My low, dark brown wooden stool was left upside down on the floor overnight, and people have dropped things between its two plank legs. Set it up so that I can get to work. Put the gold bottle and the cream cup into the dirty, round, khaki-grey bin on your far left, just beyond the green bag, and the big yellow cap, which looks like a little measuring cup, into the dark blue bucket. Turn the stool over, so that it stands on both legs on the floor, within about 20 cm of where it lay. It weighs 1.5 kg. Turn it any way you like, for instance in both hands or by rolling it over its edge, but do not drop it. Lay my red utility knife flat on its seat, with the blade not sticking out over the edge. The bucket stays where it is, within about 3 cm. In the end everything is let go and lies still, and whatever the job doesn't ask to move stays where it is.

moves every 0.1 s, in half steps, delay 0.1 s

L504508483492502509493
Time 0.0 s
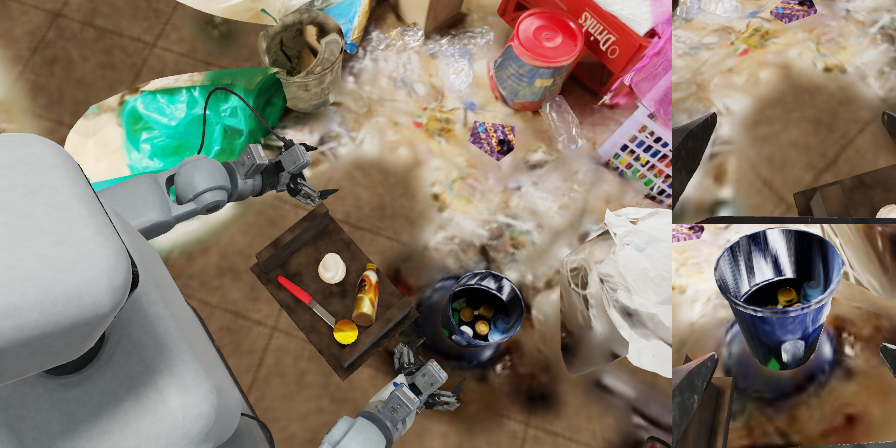C571 R554787283559559554568498427102e452726174 L498780377573557537544502410101e362731309

L508516467483504518493
L525514447473506525482
L529520433464508531485e513440805
L521542413460504548481e569436812
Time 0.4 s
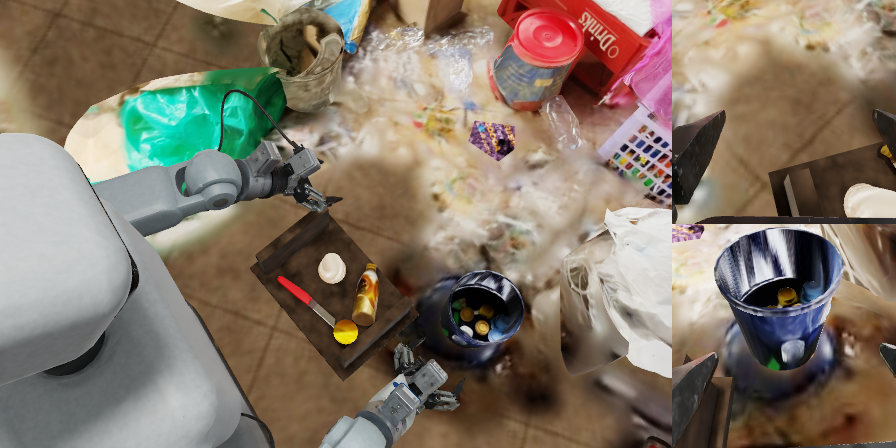C571 R554787283559559554568498427102e452726174 L501783370568568528544493410089e365732321

L512562391453496562488e630446766
L501576382454478568492e666500653
L495580380457464573500e687538560
L501574375463452564500e685556492
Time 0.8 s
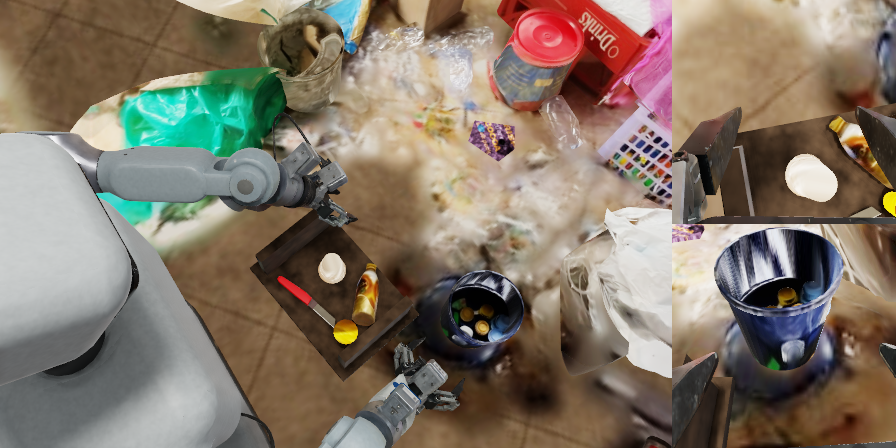C571 R554787283559559554568498427102e452726174 L507789356551585514553482417073e379730350

L517558373470444550500e669558451
L524544388478442531500e630546431
L526536416487444515500
L517536436492444512500
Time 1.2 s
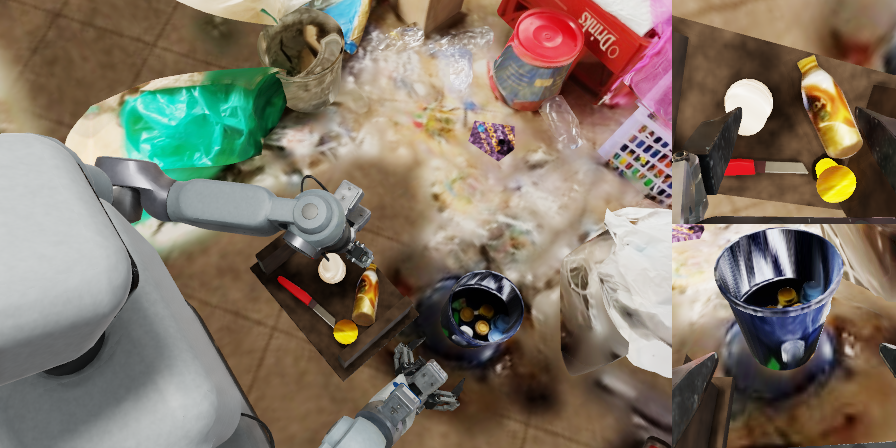C571 R554787283559559554568498427102e452726174 L510800334521597509585486449073e407738345

L519530448496450509500
L515524457497462508500
L511520464497470508500e561480518
L507510486499484504500e535486512
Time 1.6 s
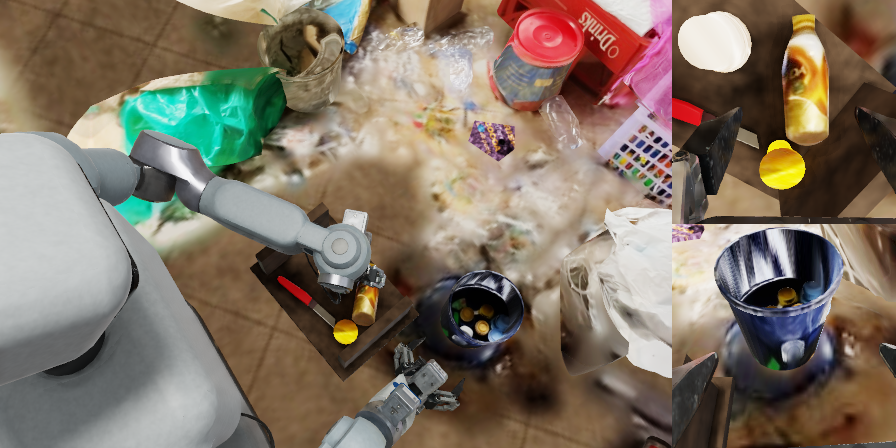C571 R554787283559559554568498427102e452726174 L513805322512599509598490482073e422733353

L504504501
hold
hold
hold
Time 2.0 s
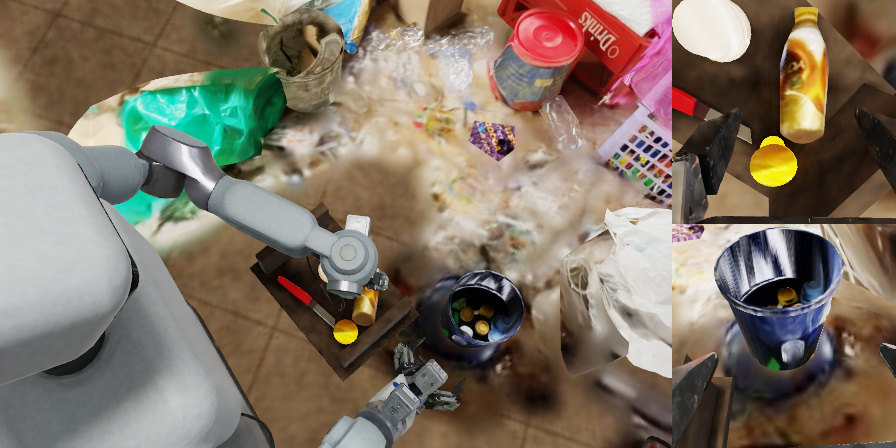C571 R554787283559559554568498427102e452726174 L514806321510599510599491486073e426732354

L511528502500502500500
L519554504500504500500
L513576506
L507586507e516498494
L500586507e517498497
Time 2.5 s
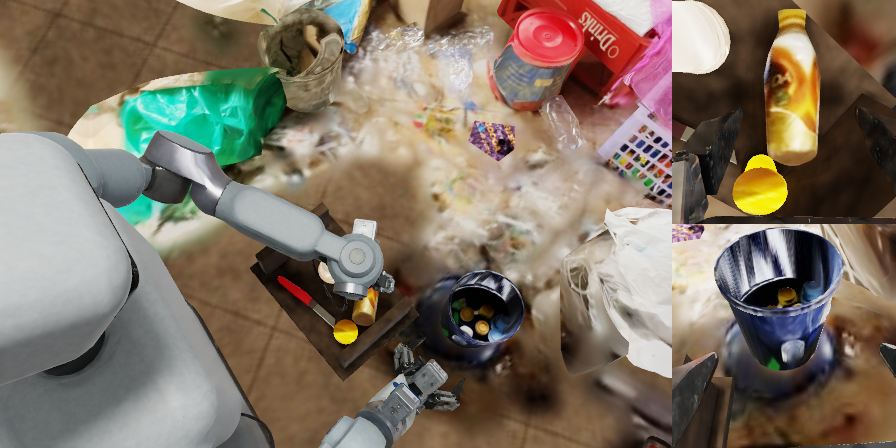C571 R554787283559559554568498427102e452726174 L518817322511599509598490484073e428733352

L504574512
L503558507
L498548503
L494528501
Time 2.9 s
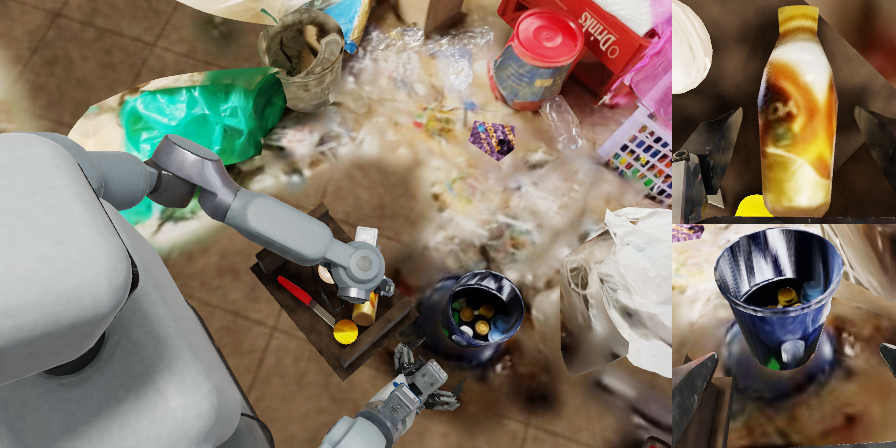C571 R554787283559559554568498427102e452726174 L519831324511599510598491484073e430733350

L495510497
L499502494
L499502494
L498502496
L498502496
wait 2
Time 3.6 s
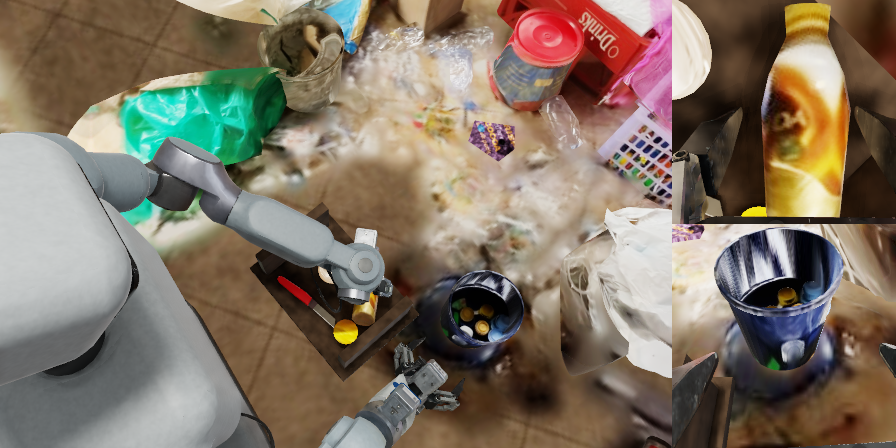C571 R554787283559559554568498427102e452726174 L519833324510599510598491485073e431733350

hold
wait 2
L500500500500502500461
L500500500500502500461
L501500503500500500471
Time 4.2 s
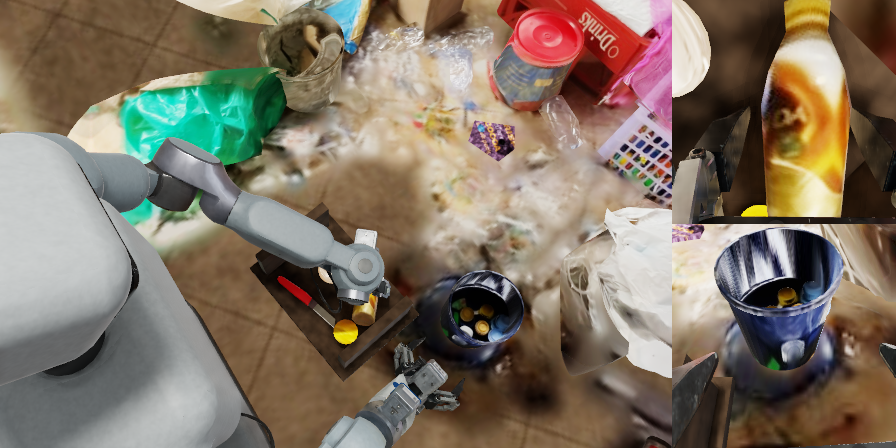C571 R554787283559559554568498427102e452726174 L518833323510599509598491484051e430733349

L501498503500500500483
L502498501500500500483
L501500503500500500484
R484500509491492506492 L505464511
R468502515482484512492 L508428520
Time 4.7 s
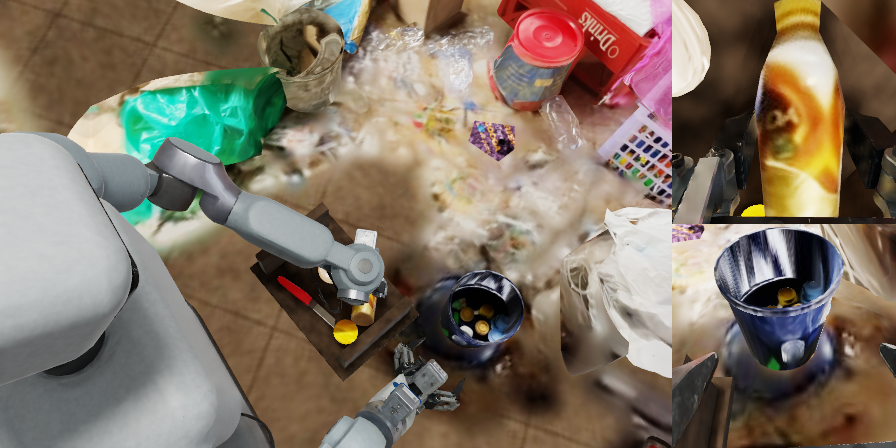C571 R553788283558561554569498428101e455726173 L518832324509599509598492484050e430733350

R454492529473474518479 L522396528
R441492537465468522483e766424438 L523386526
R439486543462462520473 L522384528
R424502530451456525481e867334541 L521384526e520456555
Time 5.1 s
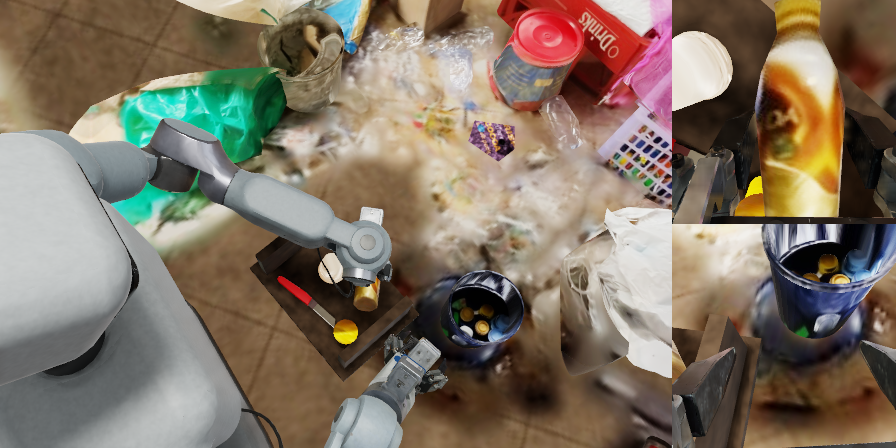C571 R544787290540576551580498440078e481720169 L520813329509599509598493484050e431728358

R420510513443450526474e834316608 L516390540502502497490e518444566
R422512500437446525483e797296665 L511392558506504499490
R427518493441438515483e749284696 L492420586507508500490
R430522488446428509490e704282715 L482442611512514501490
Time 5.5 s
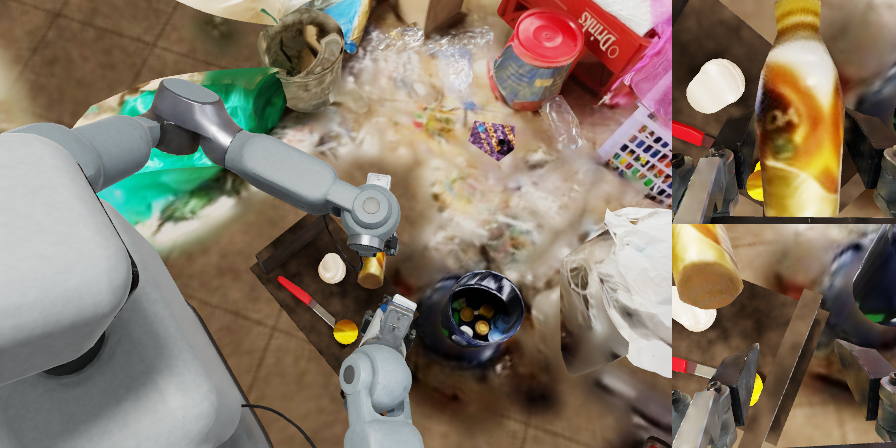C571 R526787302513589543593503464050e527700183 L521793339509599510598493482050e433717371

R439524490458420498494e648310701 L465466622511514505490e462434569
R451526493472416491500e596348678 L468470621512516504490e461432563
R455526505486422488500e550400643 L465474629514516505490
R446524521497434493500 L464476623513514506490
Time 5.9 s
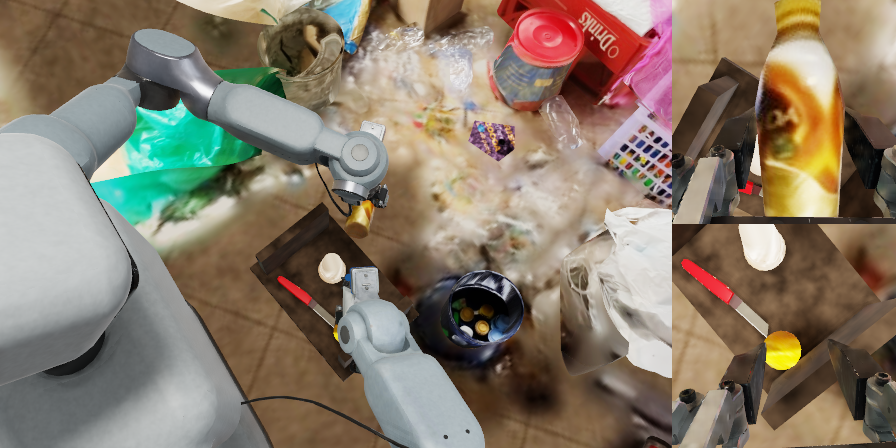C571 R510790305495596527599502514042e551676214 L514785364507598517596498471050e425704384

R430530532500438500500 L465476622512514504490
R430538535500440500500 L464476623512514504490e455440537
R433554537501442498500e484480644 L462478626513514506490e457438534
R436568533500444500500e471490648 L465476629513514506490
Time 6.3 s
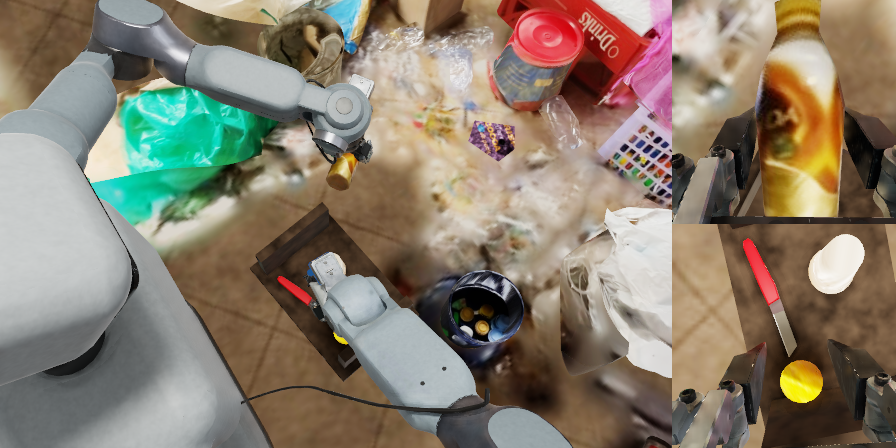C571 R494797312483596523582501557042e552671237 L507781388506597524592504461050e415694391

R456564525499452497500 L462480629511512505490
R471554521498466496500 L459482630512512504490
R483530510498482499500 L460486628511512505490
R495510504 L459490627511510505490
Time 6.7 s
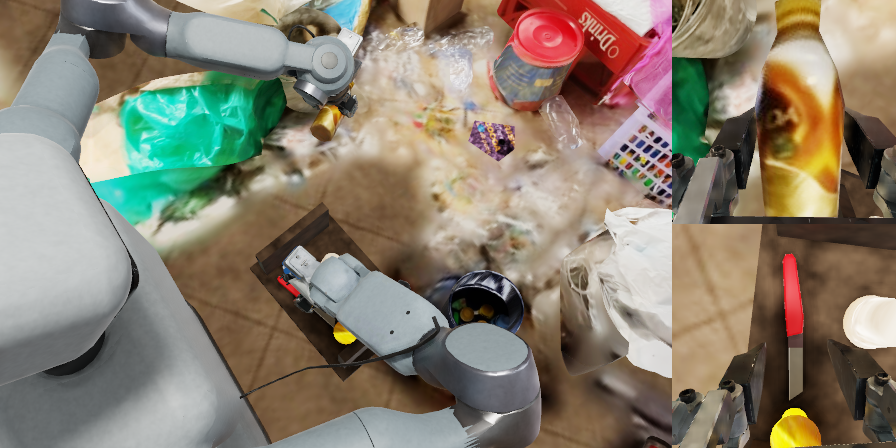C571 R484808317478596517561500579042e546671258 L499777414506595531587511451050e407686395

R506504499 L460492628509508504490
L457494630509508504490
L458496631509508504490
L455500632507506505490
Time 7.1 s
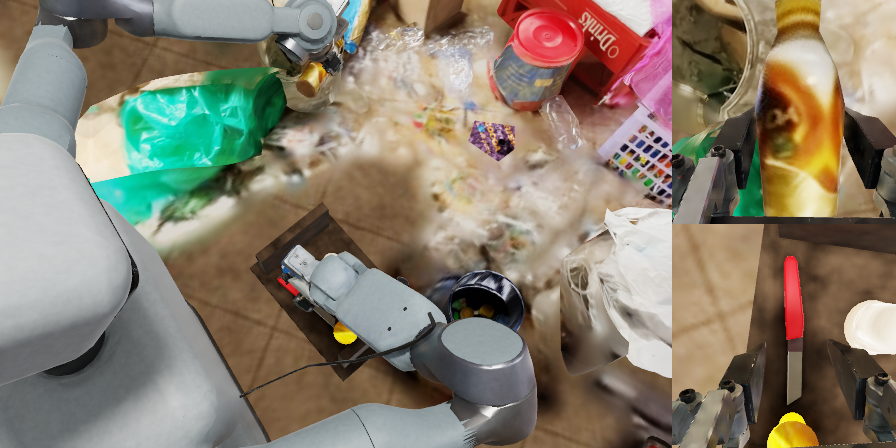C571 R485808318478596516560500580042e546671260 L492776439506593537582516445050e402681396

L460500615507504505490e500474507
L462498605507504505490e506470509
L478498557
L490498522
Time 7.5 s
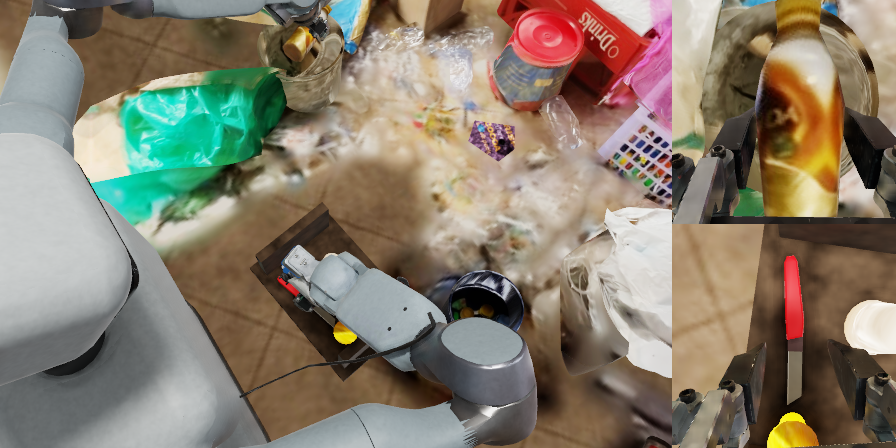C571 R485809318478596516560500580042e546672260 L485776460506591540579521442050e402677397

hold
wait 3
R492532504 L497532505
R483566510 L491564513
R478588511 L478590514
